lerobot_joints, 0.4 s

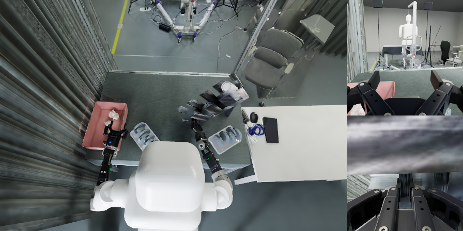R joints -9 -17 26 -73 15 -12 -11, 496 -184 129, 96 29 -1, 17 -59 -79, 15. L joints 10 21 4 -93 -66 -12 13, 436 319 210, 97 -19 13, -19 -98 1, 89. Camera -15 -25 1223, 44 -1 -90, 1 -100 2
{"right_j1.pos": -8.6, "right_j2.pos": -16.6, "right_j3.pos": 26.3, "right_j4.pos": -73.4, "right_j5.pos": 15.3, "right_j6.pos": -11.6, "right_j7.pos": -11.0, "right_grip.pos": 17, "left_j1.pos": 10.4, "left_j2.pos": 20.7, "left_j3.pos": 3.8, "left_j4.pos": -93.2, "left_j5.pos": -66.5, "left_j6.pos": -12.0, "left_j7.pos": 12.7, "left_grip.pos": 100}

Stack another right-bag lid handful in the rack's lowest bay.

{"right_j1.pos": -9.3, "right_j2.pos": -16.3, "right_j3.pos": 26.4, "right_j4.pos": -70.5, "right_j5.pos": 15.1, "right_j6.pos": -14.5, "right_j7.pos": -11.7, "right_grip.pos": 32, "left_j1.pos": 10.4, "left_j2.pos": 20.7, "left_j3.pos": 3.8, "left_j4.pos": -93.2, "left_j5.pos": -66.5, "left_j6.pos": -12.0, "left_j7.pos": 12.7, "left_grip.pos": 99}
